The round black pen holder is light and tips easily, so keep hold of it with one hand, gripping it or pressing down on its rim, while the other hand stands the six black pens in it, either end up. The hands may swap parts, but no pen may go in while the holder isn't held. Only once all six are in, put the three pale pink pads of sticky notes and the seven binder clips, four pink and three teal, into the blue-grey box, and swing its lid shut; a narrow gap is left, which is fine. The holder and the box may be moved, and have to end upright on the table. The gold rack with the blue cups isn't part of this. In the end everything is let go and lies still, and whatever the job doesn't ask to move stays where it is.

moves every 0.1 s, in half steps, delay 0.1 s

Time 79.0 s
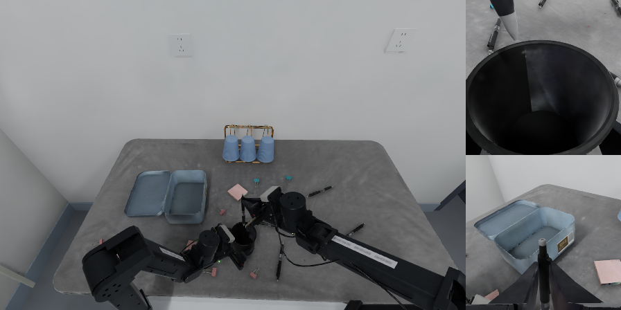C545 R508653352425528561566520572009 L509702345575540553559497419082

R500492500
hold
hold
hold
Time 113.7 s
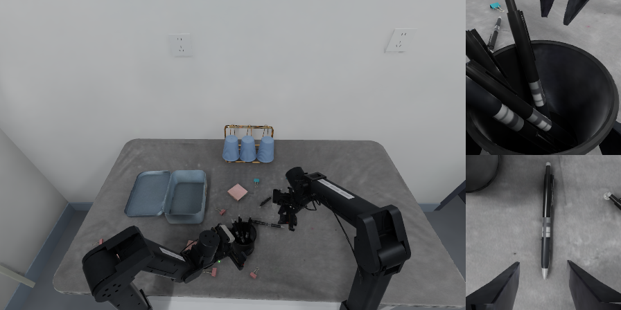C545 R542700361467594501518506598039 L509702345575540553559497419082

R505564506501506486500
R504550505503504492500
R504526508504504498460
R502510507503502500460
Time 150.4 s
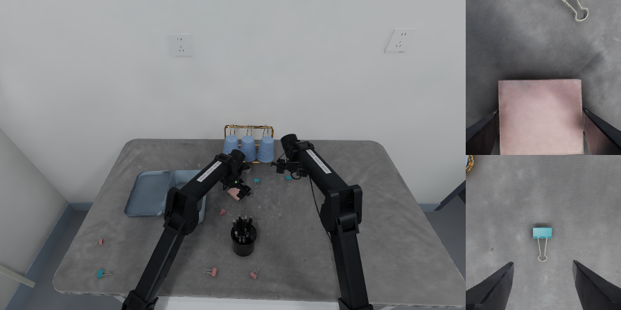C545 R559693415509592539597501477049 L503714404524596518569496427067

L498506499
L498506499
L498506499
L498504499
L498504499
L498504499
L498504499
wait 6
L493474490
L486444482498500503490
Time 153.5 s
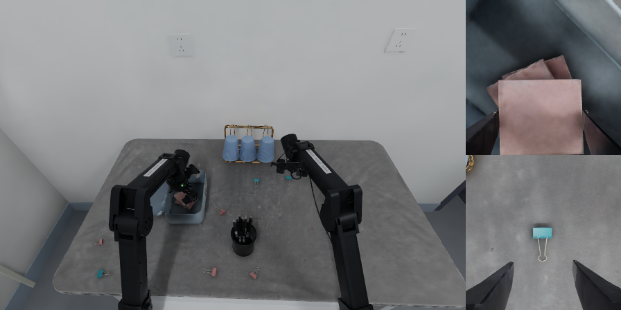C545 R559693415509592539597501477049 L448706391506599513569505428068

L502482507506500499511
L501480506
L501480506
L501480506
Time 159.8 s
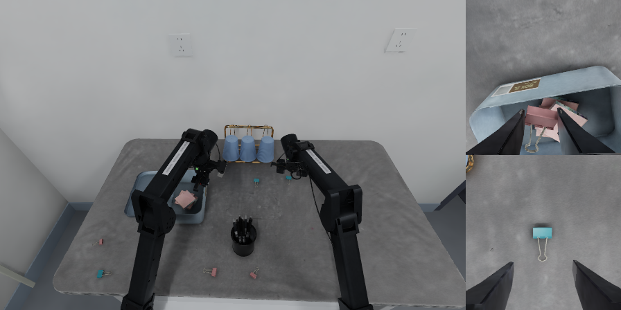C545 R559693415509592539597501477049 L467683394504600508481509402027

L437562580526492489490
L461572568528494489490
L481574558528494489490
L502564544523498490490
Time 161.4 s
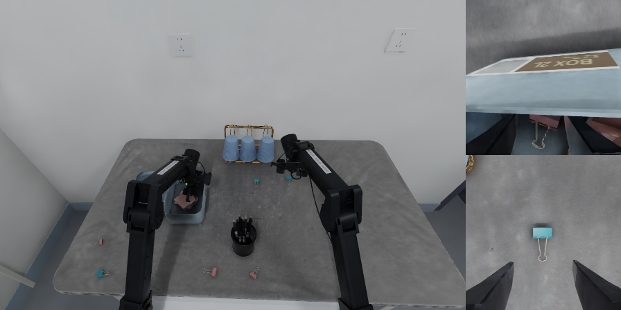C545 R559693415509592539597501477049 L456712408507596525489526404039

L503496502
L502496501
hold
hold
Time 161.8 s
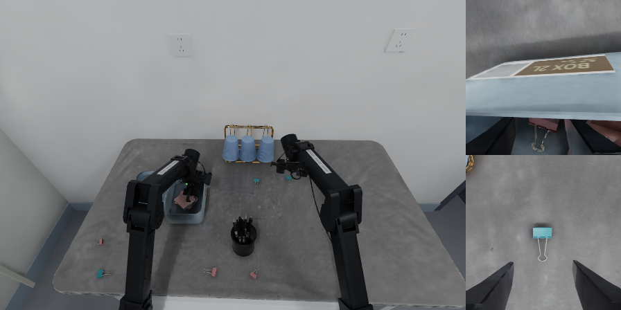C545 R559693415509592539597501477049 L456712408508596525489526404039

L500460497
L498422493
L501402476494498498500
L505404461485498496500
L517428415476498495511
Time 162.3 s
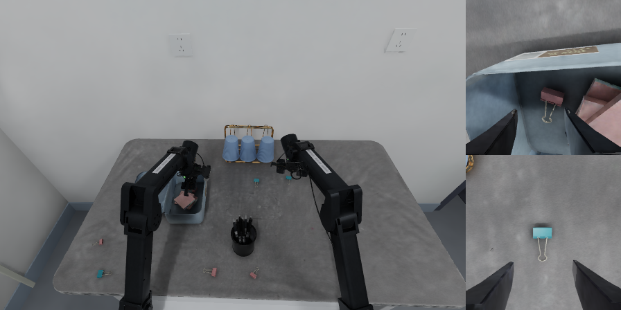C545 R559693415509592539597501477049 L457696405509597523489524403039

L526442377474498495511
L533458360478498496507
L537470358482498494500
L538486361485498496500
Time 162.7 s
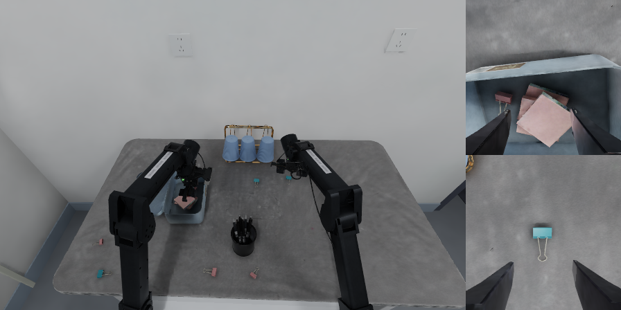C545 R559693415509592539597501477049 L463687380512599509488510401050

L537494362488496496500
L537506362488496496500
L537510365491496496500
L538518371492496497500
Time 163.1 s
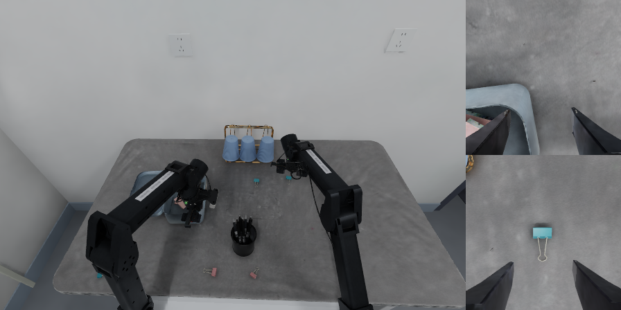C545 R559693415509592539597501477049 L470687352513599500488502401050

L539522372494494495500
L534524385495494496500
L530524400495494496500
L525522421498494496500
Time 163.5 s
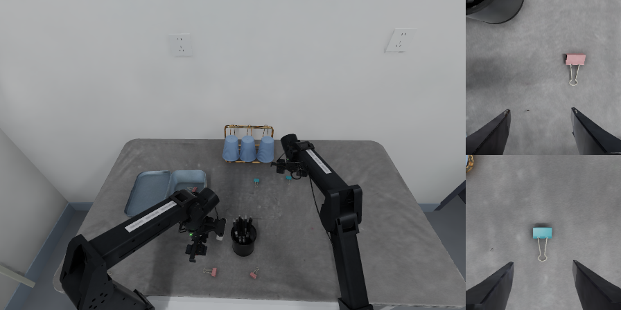C545 R559693415509592539597501477049 L476692329514599495488497401050

L522520434498494496500
L513510467500494497500
L504504491501494498500
hold
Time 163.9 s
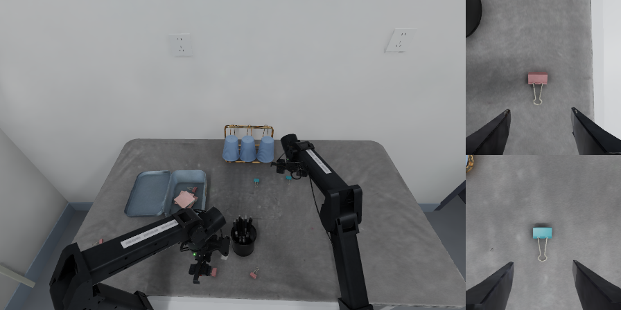C545 R559693415509592539597501477049 L478694320515599494490495401050

hold
hold
hold
hold
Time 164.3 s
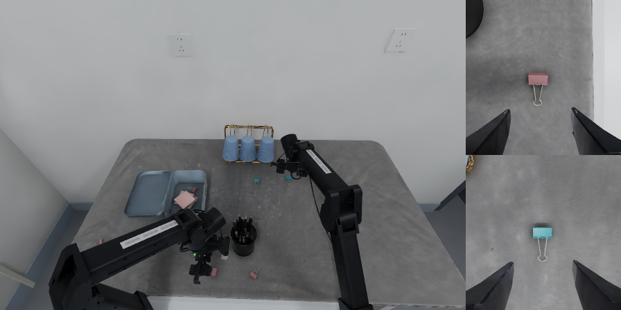C545 R559693415509592539597501477049 L479694320516599494490496401050

hold
hold
hold
hold
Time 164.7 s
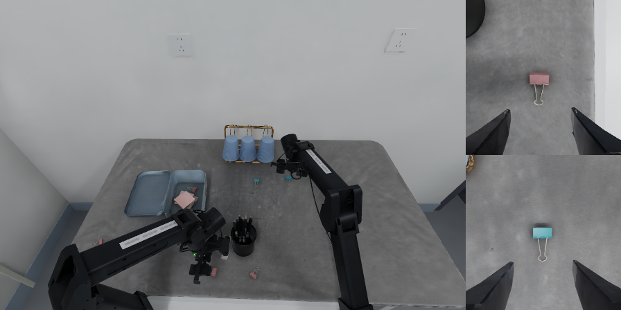C545 R559693415509592539597501477049 L478694320515599495491497400050

L506536502500504500500
L512570504
L515584504501506498500
L518578506502508497500
L518562506502506497500
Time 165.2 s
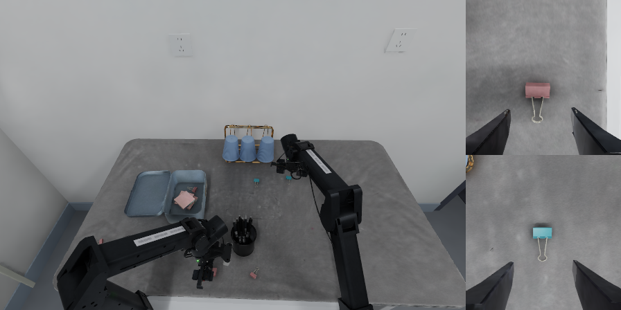C545 R559693415509592539597501477049 L479707320514599494489496401050

L514548505
L509526504502502497460
L504510501501502498460
L502500501500502500464
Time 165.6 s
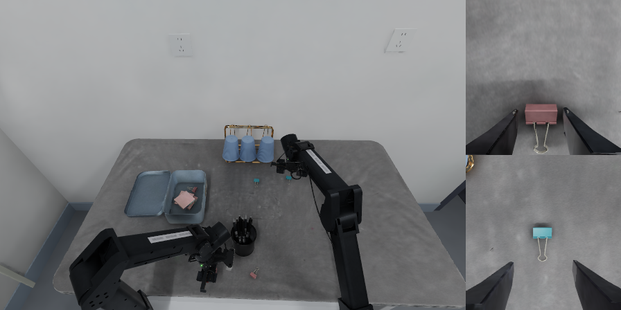C545 R559693415509592539597501477049 L481715320516599495487497401024

L500500500500502500477
L498500499500502500477
L500500500500502500477
L499472502502498501490
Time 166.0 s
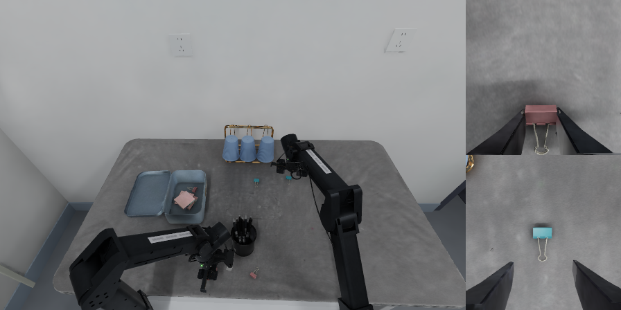C545 R559693415509592539597501477049 L481715320516599495487497401024

L498444503503496500490
L491420536511486496490
L478414566515478494490
L466422597516476495490
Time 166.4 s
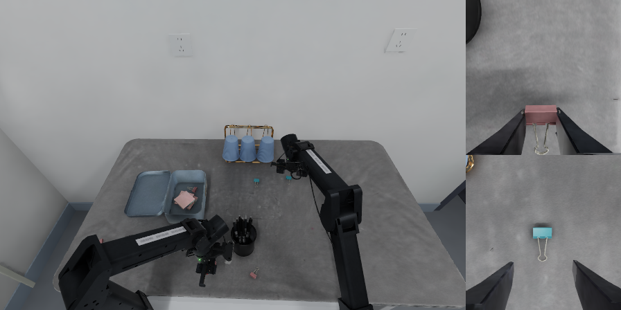C545 R559693415509592539597501477049 L480702327519598502494503400024

L462432607514480495490
L457444616514486495490
L458452619512488494490
L459462620510488493490
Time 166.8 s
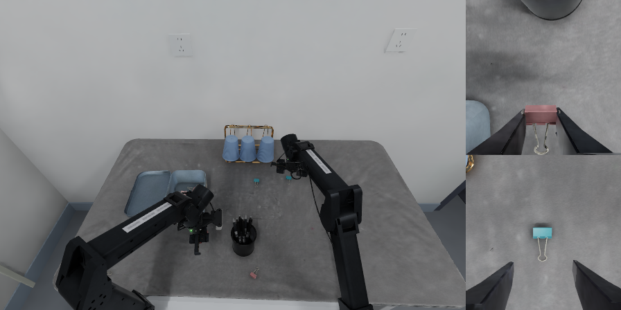C545 R559693415509592539597501477049 L472691350520597514508513401024

L461468621510490493490
L459478624510490493490
L457486626512490491490
L456498625514488491490
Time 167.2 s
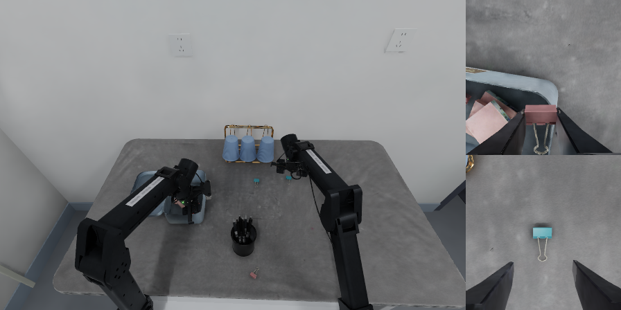C545 R559693415509592539597501477049 L463687374522595523518519403024

L456504627514488491490
L456516627514486491490
L455526626517484490490
L463538605518482489490
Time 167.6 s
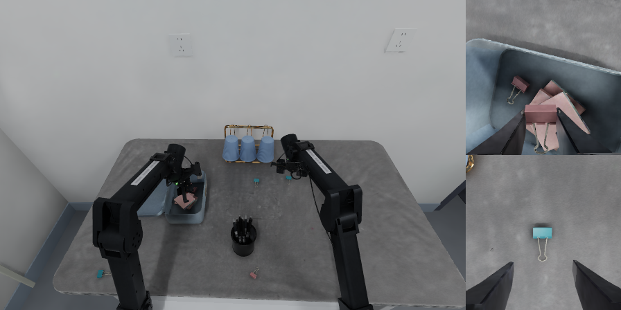C545 R559693415509592539597501477049 L453691398523592533529526408024

L471544591521482488490
L491554561517486490490
L504566538510492493490
L509562522504496495490
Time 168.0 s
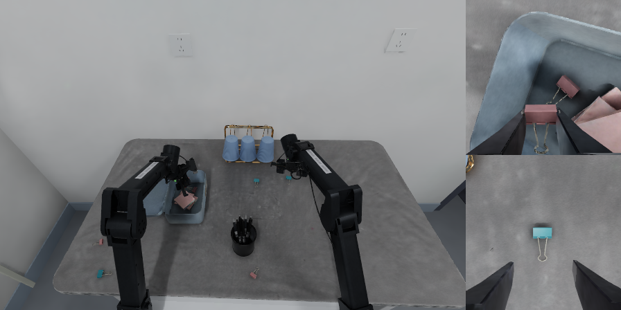C545 R559693415509592539597501477049 L449701409523587543537533413024

L508550519
L506526512502498497514
L505510506502498497514
L505504504502500497511
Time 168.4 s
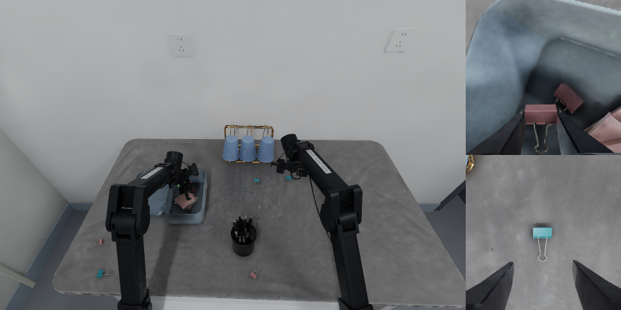C545 R559693415509592539597501477049 L450707411523587544538534414035

L505502504
L505502504
L505500504
L503500502
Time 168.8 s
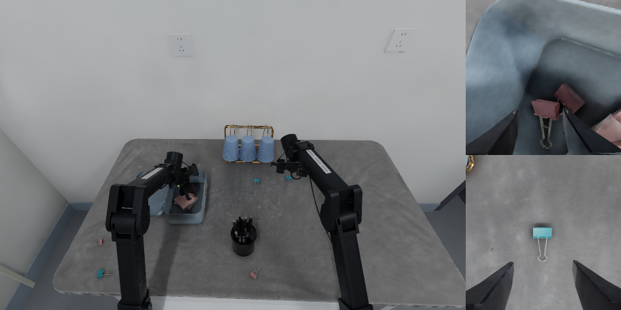C545 R559693415509592539597501477049 L450708411523586545538534414036

hold
hold
hold
hold
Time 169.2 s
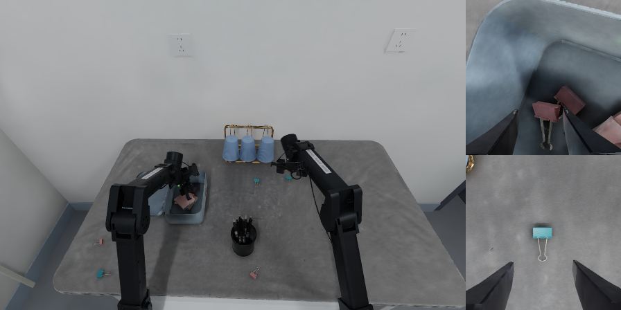C545 R559693415509592539597501477049 L450708411524586545539534414036

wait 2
L498464493
L494428485
L499412462496490495514
L505418444494482491514
L521444403488478489508
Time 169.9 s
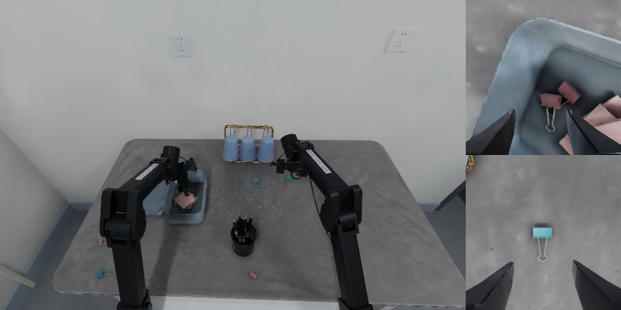C545 R559693415509592539597501477049 L451693406524585546544532416049

L533460374486478489500
L538468363487478490500
L544472365489480492500
L546480367489480492500
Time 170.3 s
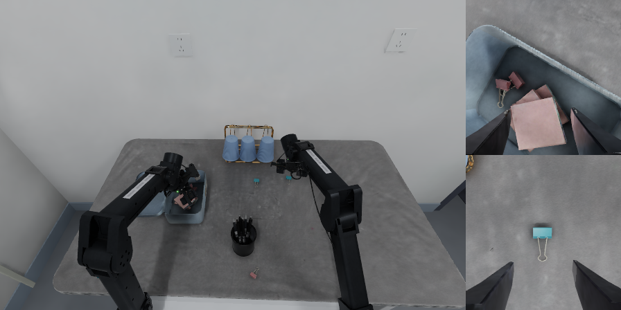C545 R559693415509592539597501477049 L459686381526587542555522420050

L547486368490480493500
L552492369490480493500
L555494371490480493500
L561502376489478494500
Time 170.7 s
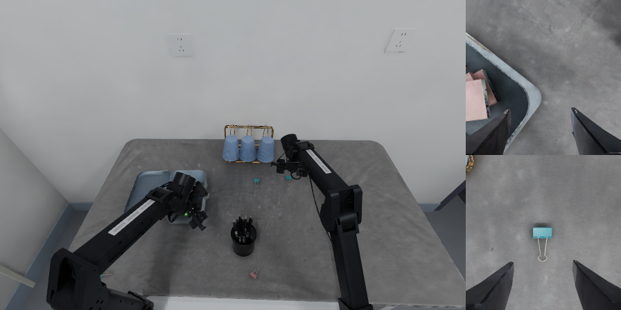C545 R559693415509592539597501477049 L471684356528588539563514424050

L563506380489478494500
L567514385489476494500
L571518390492476494500
L576524402492474494500
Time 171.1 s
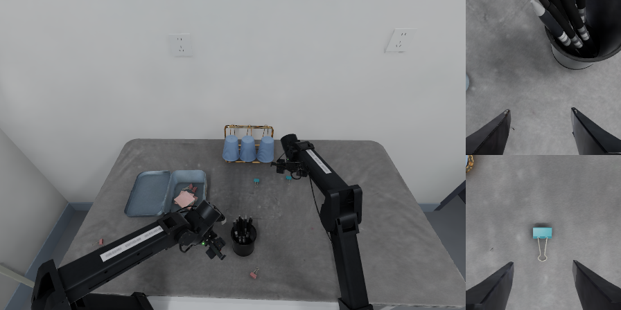C545 R559693415509592539597501477049 L487686331528590534570505428050

L580530410494474495500
L577530428496476495500
L577524445499478492500
L567518465500480493500
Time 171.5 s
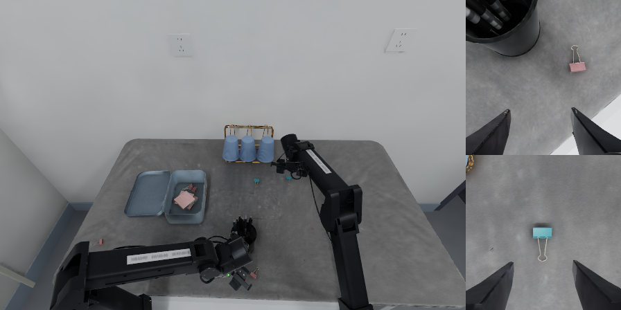C545 R559693415509592539597501477049 L502694314526592530577500436050

L558516476502484494500
L532506494504490495500
L511496506505494496500
L500490510507496498500
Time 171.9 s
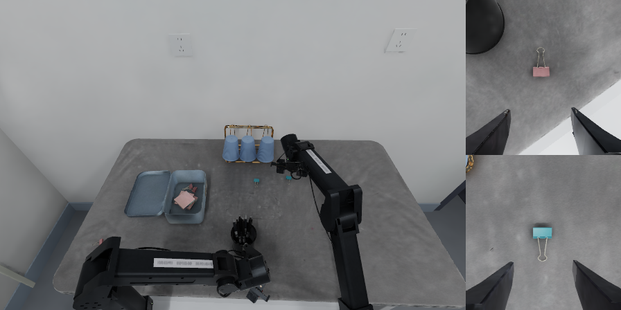C545 R559693415509592539597501477049 L509698310526592530581497441050

L500490510508498499500
L500490510508498499500
L499490512507498500500
L500492507
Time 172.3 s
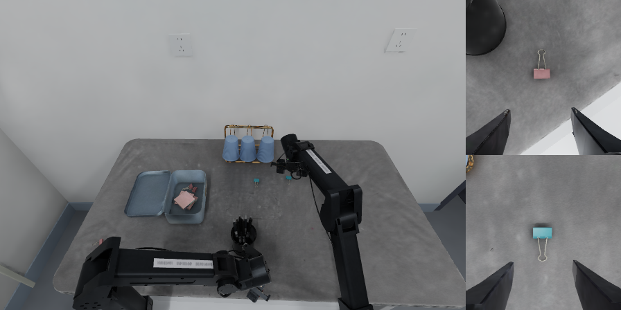C545 R559693415509592539597501477049 L509697311526591532581498441050

L499496504
L496498502
hold
hold
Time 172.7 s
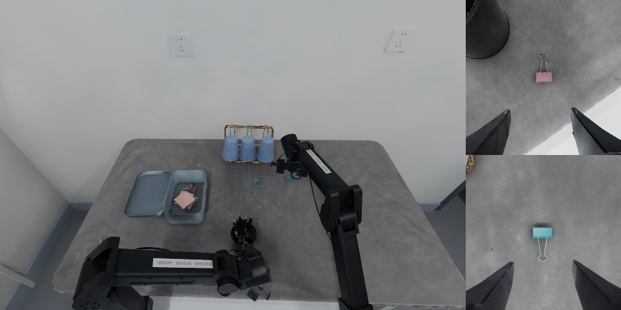C545 R559693415509592539597501477049 L509696311526591533581498442050

hold
hold
L514532511508500493500
L526564522514502488500
L531580529517502488500
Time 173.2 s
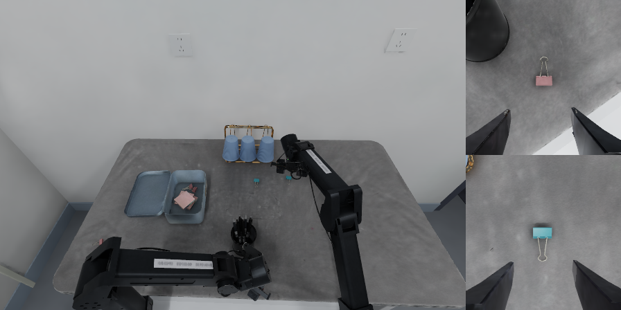C545 R559693415509592539597501477049 L511702313528589537581499442050

L533572530516502485500
L528554526511500488500
L520542520505500494500
L510522513502500497460
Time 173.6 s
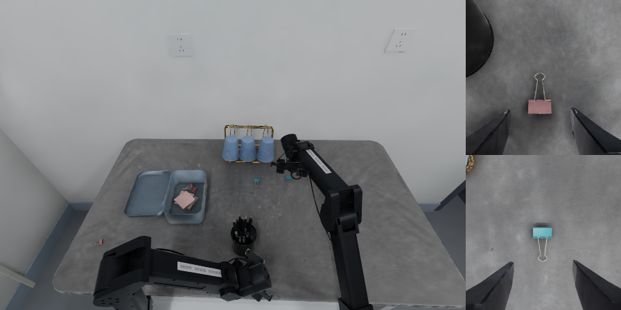C545 R559693415509592539597501477049 L516713317533584543581497442050

L501512506500502500460
L499506502500502500464
L497506500499502502482
L498506499499502502482
